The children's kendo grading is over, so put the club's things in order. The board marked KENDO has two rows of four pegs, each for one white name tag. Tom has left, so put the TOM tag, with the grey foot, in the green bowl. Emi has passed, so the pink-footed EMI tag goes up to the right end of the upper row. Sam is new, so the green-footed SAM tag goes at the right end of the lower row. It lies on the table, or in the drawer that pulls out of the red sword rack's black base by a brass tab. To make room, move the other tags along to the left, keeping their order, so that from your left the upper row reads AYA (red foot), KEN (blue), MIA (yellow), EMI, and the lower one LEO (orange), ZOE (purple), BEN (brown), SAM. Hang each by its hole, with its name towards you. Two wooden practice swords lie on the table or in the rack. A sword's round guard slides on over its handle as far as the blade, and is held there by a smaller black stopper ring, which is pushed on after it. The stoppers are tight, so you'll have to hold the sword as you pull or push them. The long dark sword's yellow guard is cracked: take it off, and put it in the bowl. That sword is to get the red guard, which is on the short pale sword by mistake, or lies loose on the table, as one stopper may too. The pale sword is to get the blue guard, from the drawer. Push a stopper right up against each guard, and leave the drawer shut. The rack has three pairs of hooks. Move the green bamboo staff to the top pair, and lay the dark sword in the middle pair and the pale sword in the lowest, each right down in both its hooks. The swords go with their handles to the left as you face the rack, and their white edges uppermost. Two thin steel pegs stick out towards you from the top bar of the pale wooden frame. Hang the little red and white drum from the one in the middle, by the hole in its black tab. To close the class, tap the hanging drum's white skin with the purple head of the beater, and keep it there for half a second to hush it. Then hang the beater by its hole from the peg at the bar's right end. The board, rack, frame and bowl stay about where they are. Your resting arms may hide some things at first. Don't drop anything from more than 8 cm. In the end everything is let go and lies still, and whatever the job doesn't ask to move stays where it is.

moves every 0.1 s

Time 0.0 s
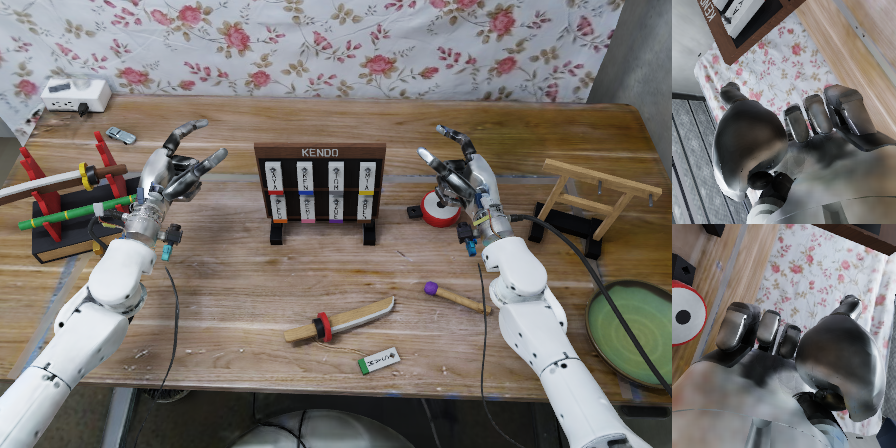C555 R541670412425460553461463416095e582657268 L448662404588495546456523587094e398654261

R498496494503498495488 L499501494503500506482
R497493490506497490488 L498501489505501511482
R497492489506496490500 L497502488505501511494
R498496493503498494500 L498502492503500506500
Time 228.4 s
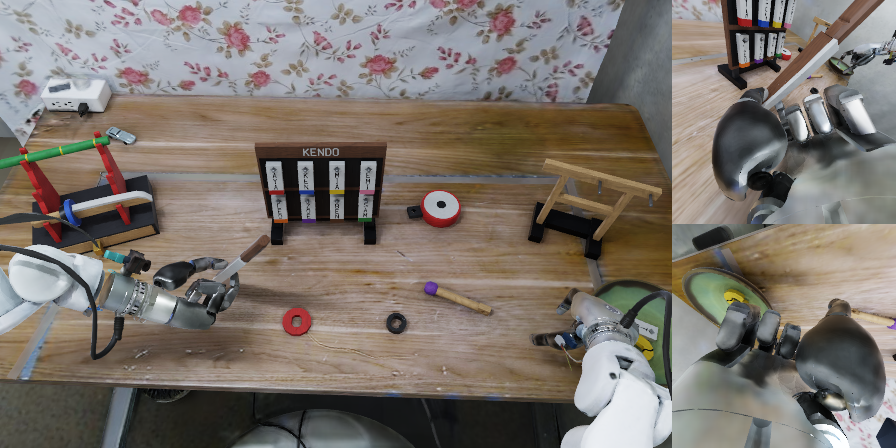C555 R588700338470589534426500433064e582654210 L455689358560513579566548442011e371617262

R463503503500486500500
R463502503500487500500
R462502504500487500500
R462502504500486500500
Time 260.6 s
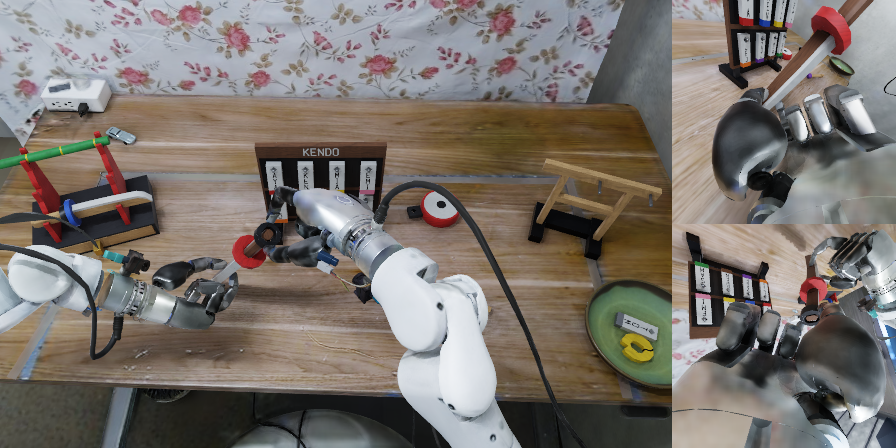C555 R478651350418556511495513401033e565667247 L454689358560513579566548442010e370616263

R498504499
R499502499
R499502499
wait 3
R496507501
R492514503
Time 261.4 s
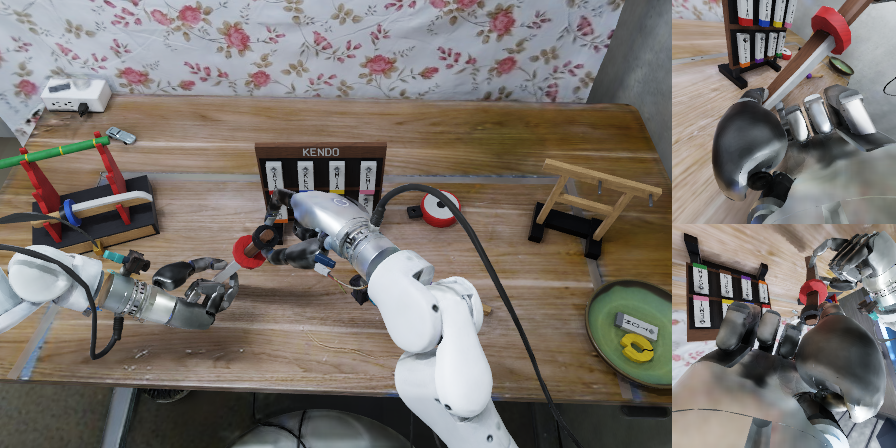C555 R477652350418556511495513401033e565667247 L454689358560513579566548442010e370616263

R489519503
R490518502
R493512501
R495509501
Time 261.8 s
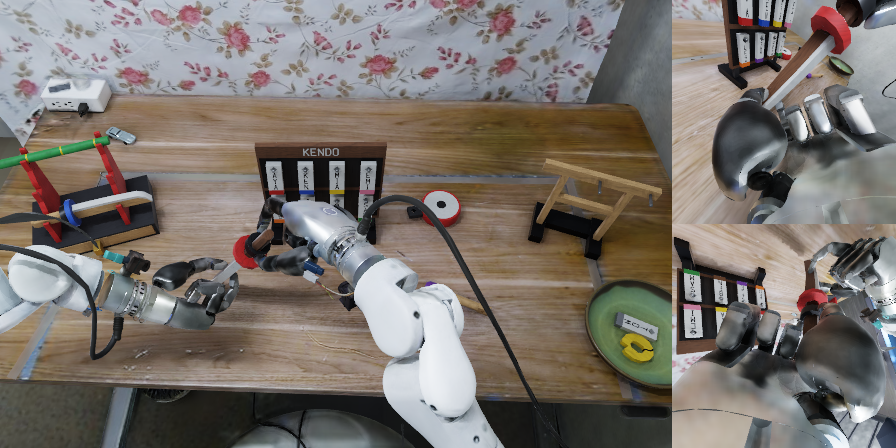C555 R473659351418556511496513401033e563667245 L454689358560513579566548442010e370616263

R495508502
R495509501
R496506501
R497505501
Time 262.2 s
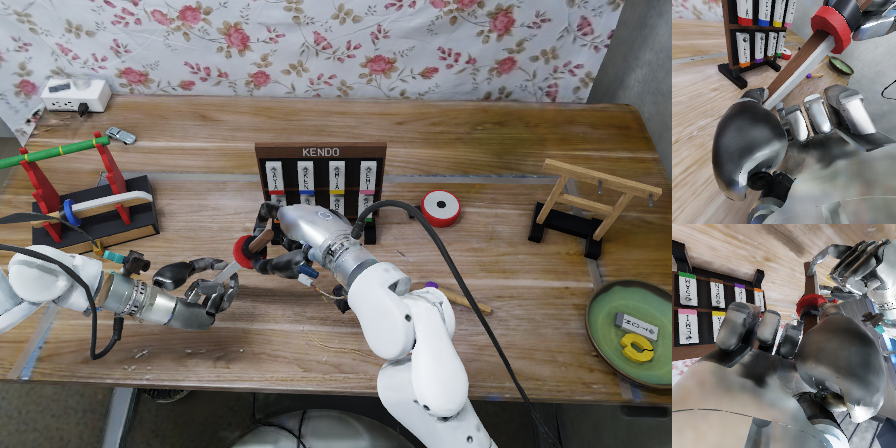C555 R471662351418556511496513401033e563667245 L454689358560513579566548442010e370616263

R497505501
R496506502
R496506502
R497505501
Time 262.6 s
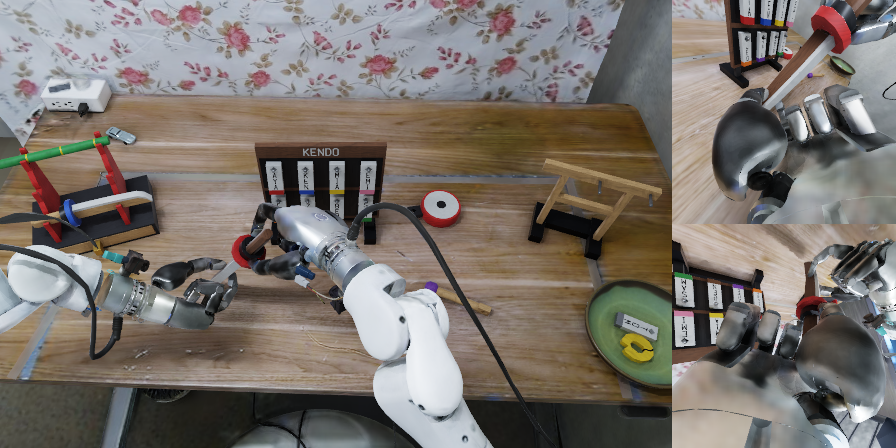C555 R470663352418556511495513401033e562667245 L454690358560513579566548442010e370616263

R499504500 L502499499
R500503499 L503498499
R500503499 L503498499
R500502499 L503498499
R500502500 L503498499
R500502500 L503498499
R500502499 L503498499
R500503499499500500521 L503498499
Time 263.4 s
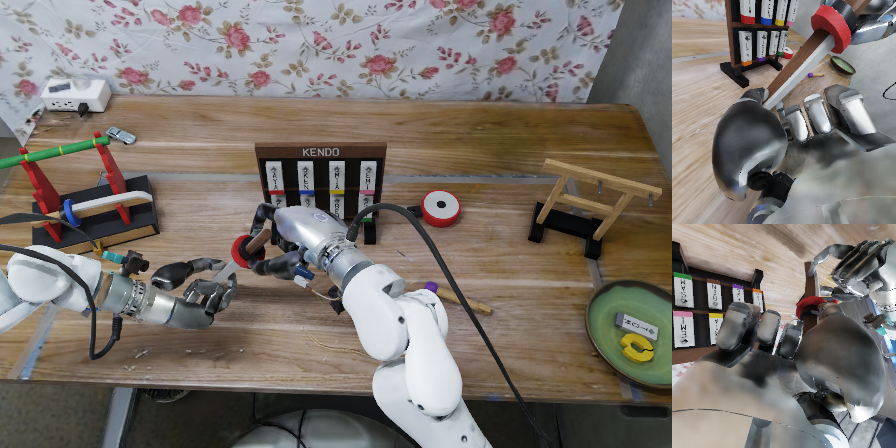C555 R470663352418556511495513401033e562667245 L453690358560514579566548442010e370616263

R500503499499500500521 L503498499
R500502499499500500513 L503498499
R499502500
R499501500
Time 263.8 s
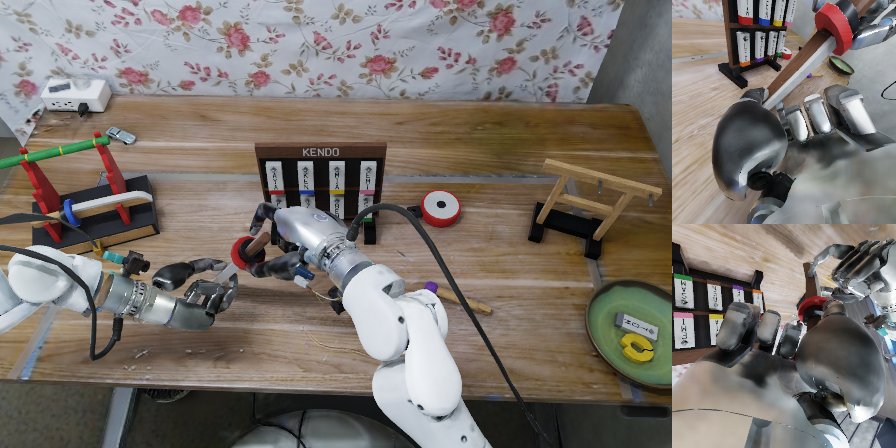C555 R470664352418556511495513401047e562667245 L454689358560513579566548442010e370616263

R500501500
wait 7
R507488497
R515476494
R517471496 L497501502
R519467499 L494504502
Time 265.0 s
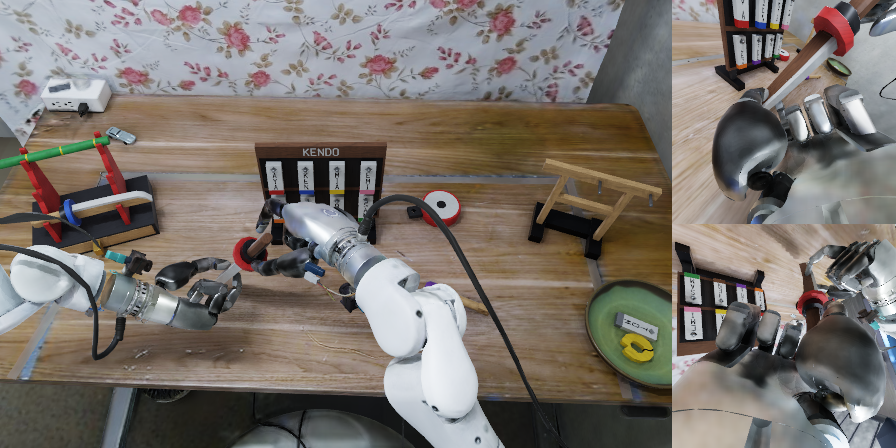C555 R474657349418556509496511401047e564667246 L456688358561512578566547442010e370616263

R520465497 L494504502
R520465498 L496503501
R524471503502501498500 L493499504496494496493
R530477507502500496500 L490495506493488491493
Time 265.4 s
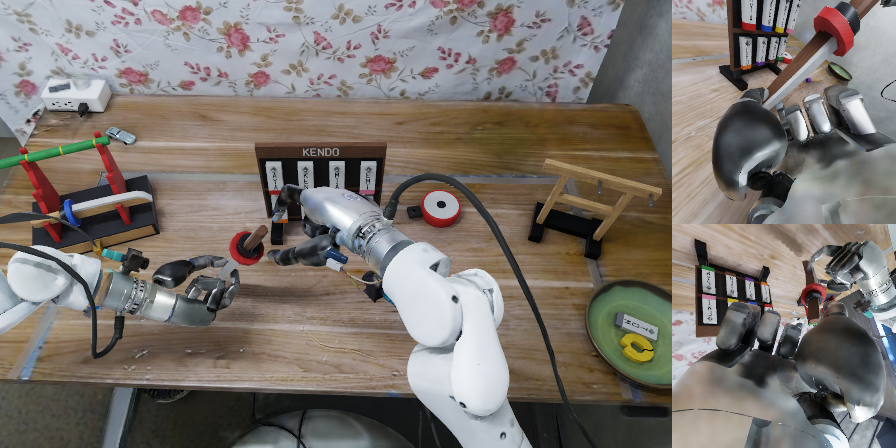C555 R480648348418557509497510401047e566666249 L455688359559512580569545443010e370616263

R533488515502500494500 L485496507492486490493
R535498521502500492500 L485498505492486490493
R534505523501500491500 L486497506492486490493
R535506523501500491500 L486497505491486490493
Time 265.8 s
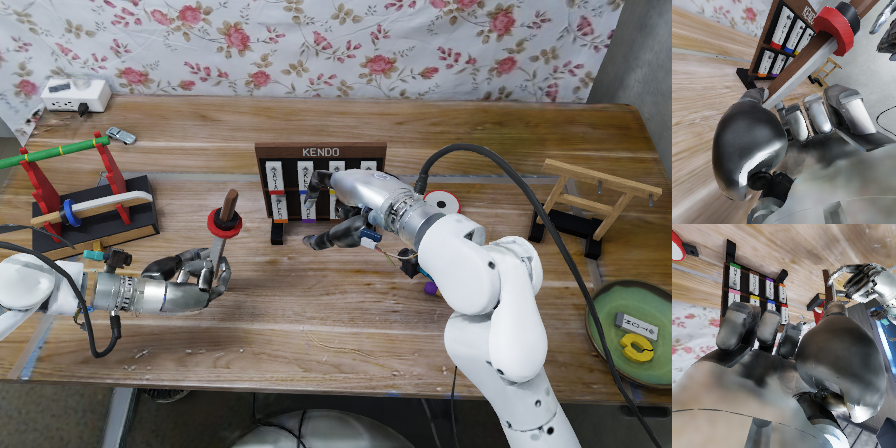C555 R492648354424565508500511401047e573664256 L449685363543513589585527455010e369614260

R534506522501500491500e529486517 L487496505492486489493
R535506523501500491500e530484517 L487496505492486489493
R535506523501500491496 L488497505491486490493
R534505523501500491500 L488496505491486490493
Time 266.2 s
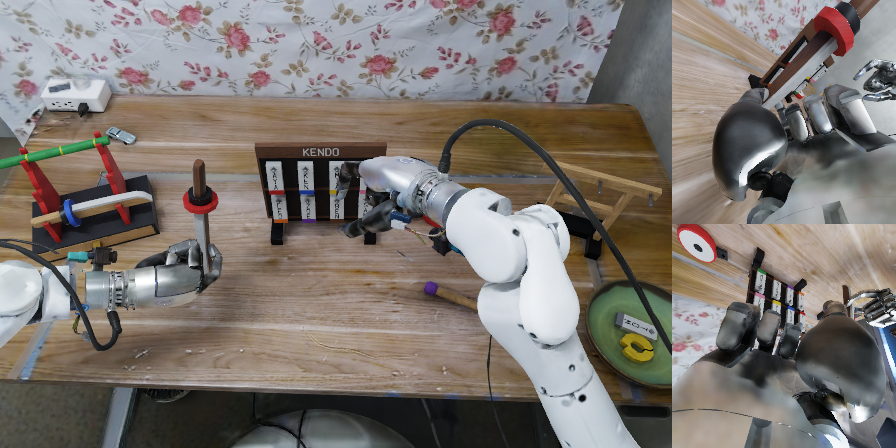C555 R505652362433574506503511401047e583658262 L444682366524519595597505474010e368612257

R533506522501500491500 L488495504492486489493e498498489
R533506522501500491500e525481514 L488497504492486490493e498499489
R532508522500499491500e526479514 L489498504492486489493
R532509523500499490500 L489496504492486489493
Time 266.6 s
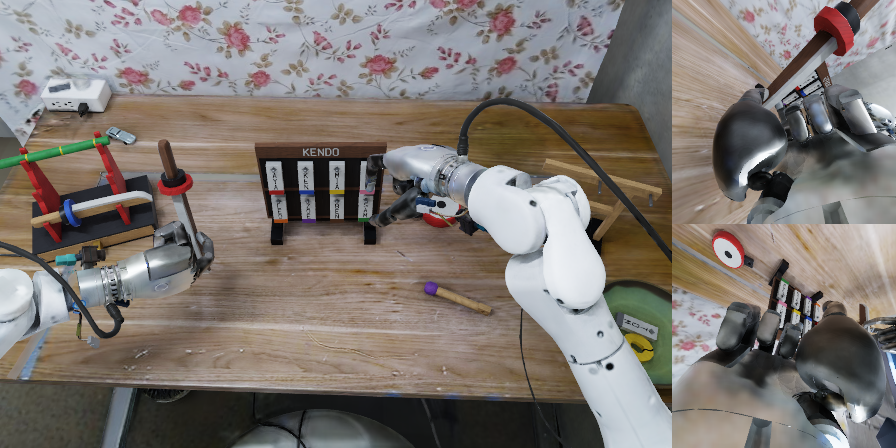C555 R517657370443582504506509401046e591652267 L439680369508527596599487495010e367610254

R530511524501499490500 L488496506492486489493
R527513523501499490500 L489495507492487490493
R524516522500499491496 L489496507492486490493
R522517523500499491500e511484514 L489495508492486489493
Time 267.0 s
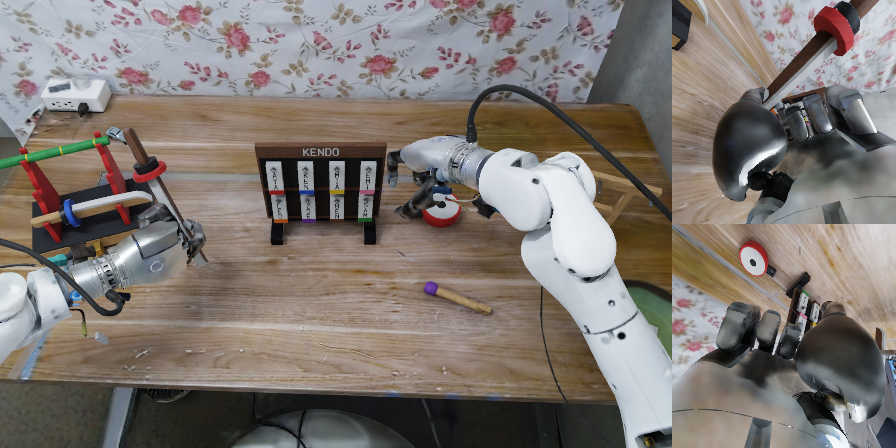C555 R526664378454589503509508401043e595647271 L433677373493537593594472518010e367608252

R520520523500499490500e509485515 L489497508492486489493
R518521523500499490500 L489498509492487490493
R514523522500499491500 L490498510492487489493
R512524522500499491500 L489497511492486489493
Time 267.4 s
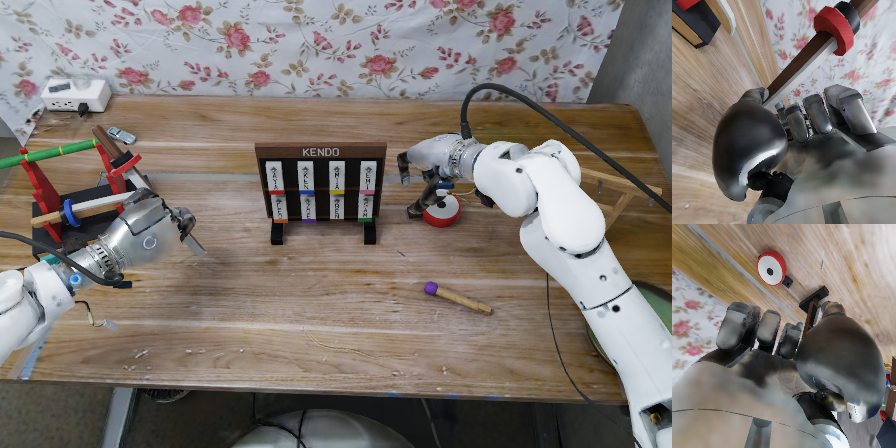C555 R532672386464593502511507401042e596643276 L429676377483548586585463537010e367608252

R510525521500498491500 L489497512493486489493
R508525522500498491500 L491496513493487489493e502510497
R507525522500498491500 L490496515493486489493e503514497
R506525521500498491500 L489496515493485488493
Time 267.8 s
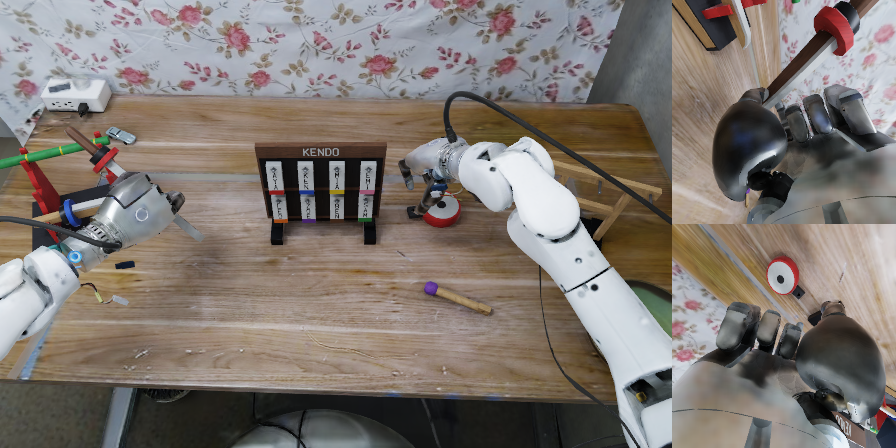C555 R537685394479598501515504401042e593642283 L423675383474561574566455560010e368612252

R506525521500499492500 L488500514492486488493
R506525522500499492500 L489499515493487489493
R506526522500498491500 L488497519493486489493e507524501
R506525522500498491500 L488497520493485489493e510529502
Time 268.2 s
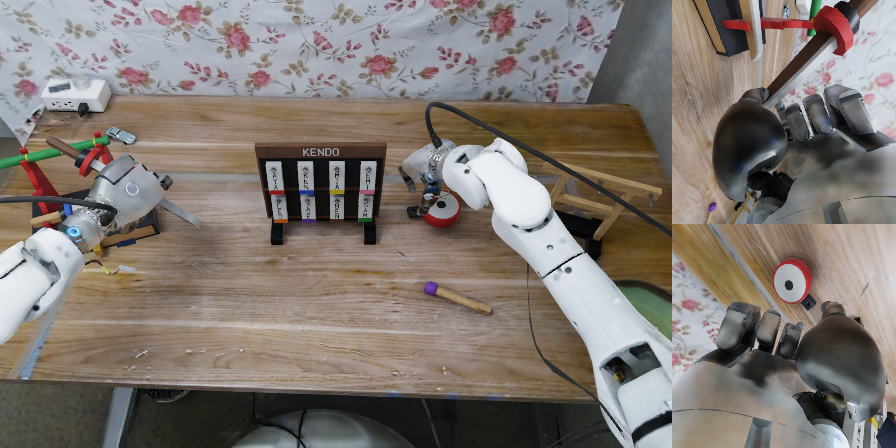C555 R540697402491600500517502402042e588641289 L417676389471574561545454577010e369618253

R506525521500498492500 L488496520494485488493
R507525521500498492500 L489499519493486488493
R504514514500499495500 L488497520493486488493
R500502507 L488496521494485488493
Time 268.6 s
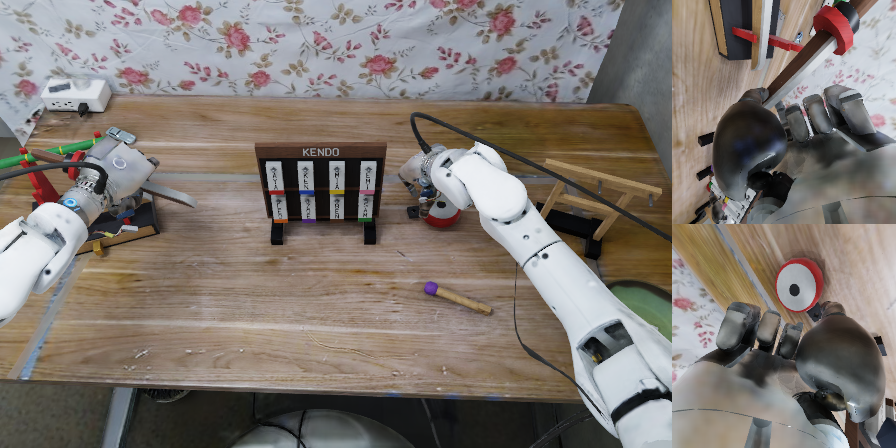C555 R542706408500600499519499402042e584639295 L412677395472584546520458589010e373626257

R498495504 L488496521494485488493e514520516
R499496503 L489497521493486488493
R499497502 L489496521493486488493
R499497502 L488495522494485488493
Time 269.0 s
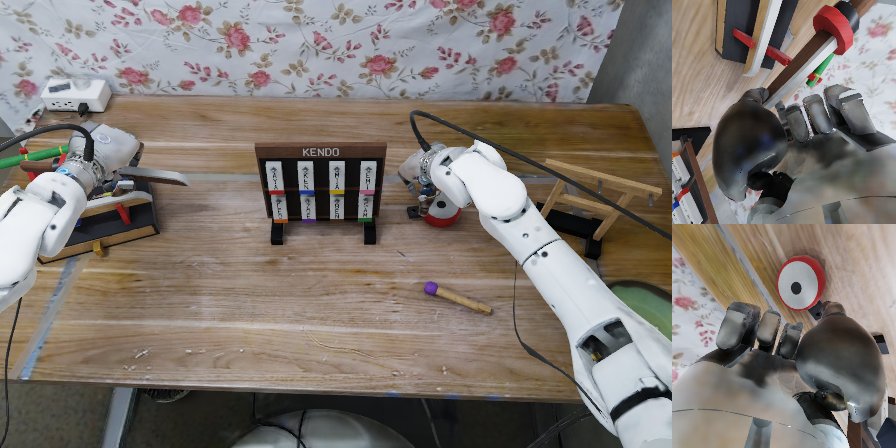C555 R542705408500600499519499402042e583639295 L407677401478592533498466594010e378632263

R499497502 L494496514497491493493
R499498501 L496498512497493494493
L495500512496492493493
L493499513496491493493
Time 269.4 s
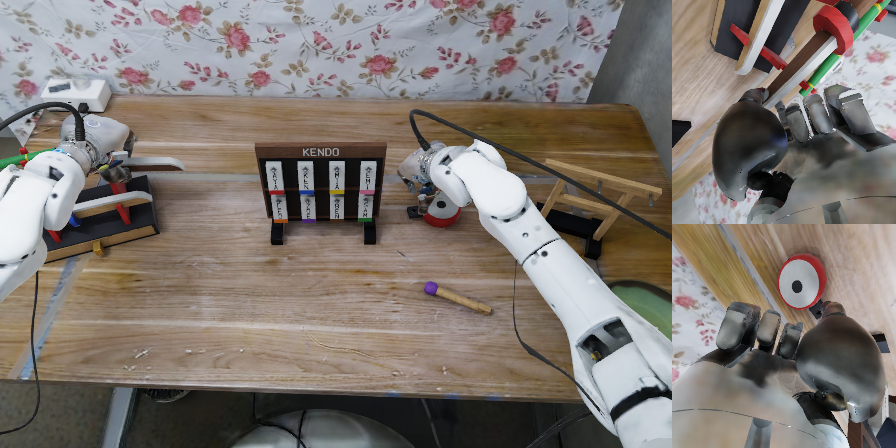C555 R542705409500600500519500402042e583639295 L403677406484596524480473594010e382634269

L497498509498495496493
L498499507498496496493
L497501506497495496493
L496500507497495496493
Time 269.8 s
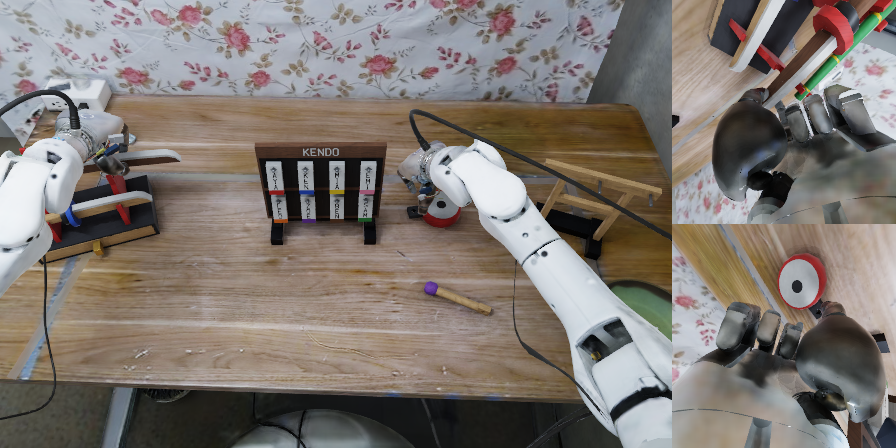C555 R542705409500600500519500402042e583639295 L401677409488597519472478594010e384635273

L497499507498495496493
L496499507498495496493
L498500506498496496493
L499500504499498498493
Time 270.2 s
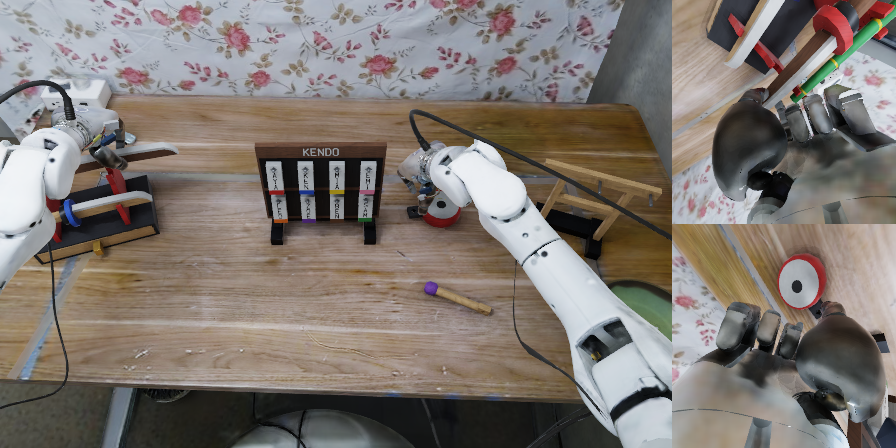C555 R542705409500600500519500402042e583639295 L400677411492598516466482592010e386635276

L500500502
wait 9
L500503500
L500506499501501502493
L500505499
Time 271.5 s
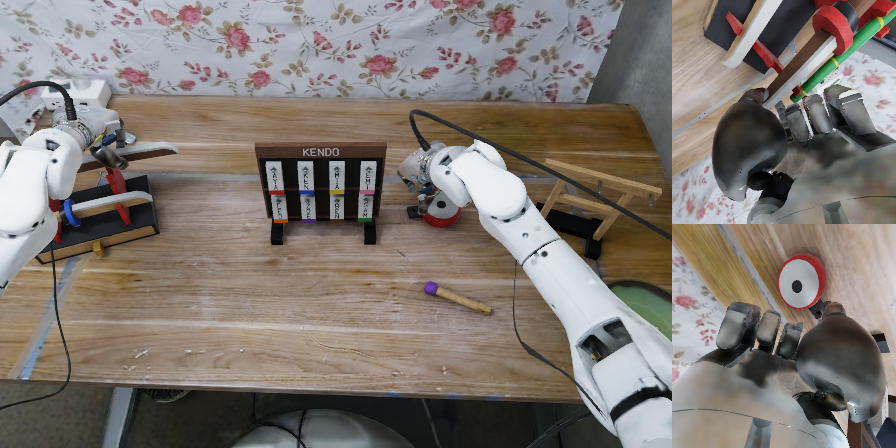C555 R542705409500600500519500402042e583639295 L399677412491598517466481592010e386635277

L501507498
L500507499501501502493
L500505499
L501508498
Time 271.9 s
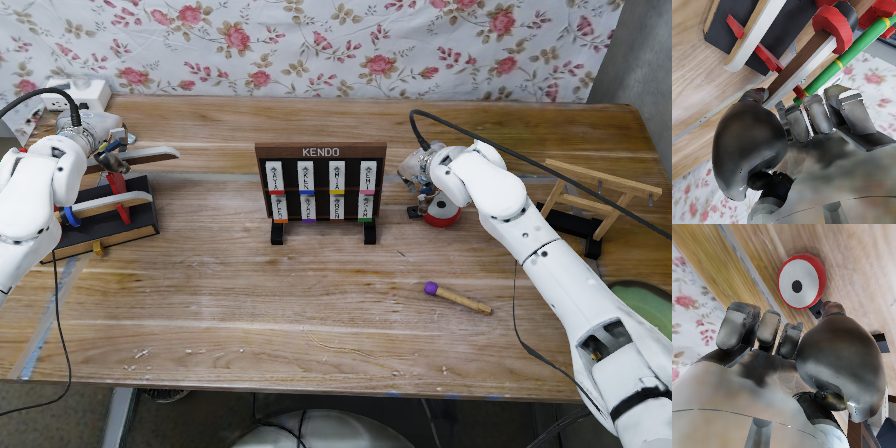C555 R542705409500600500519500402042e583639295 L400680411489598517467480592010e386636276

L500507499
L500507499
L500507499
L500506499
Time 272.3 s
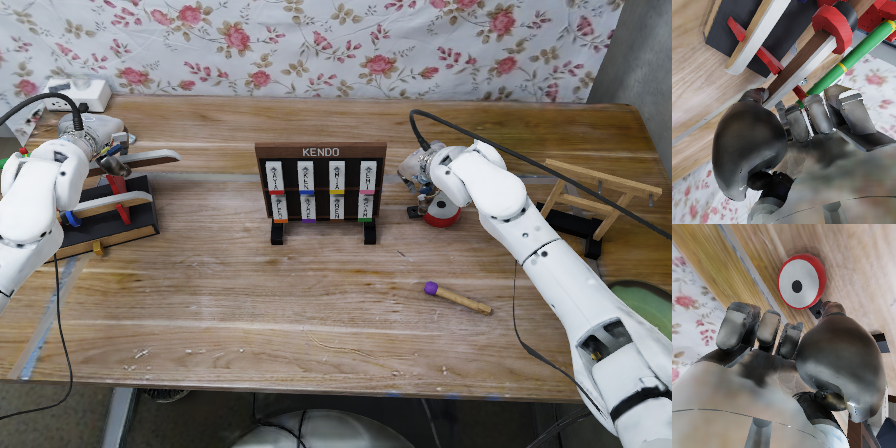C555 R542705409500600500519500402042e583639295 L400681411489598518467480592010e387636276

L500505499500499500493
L500505499
L501506499
L501506500
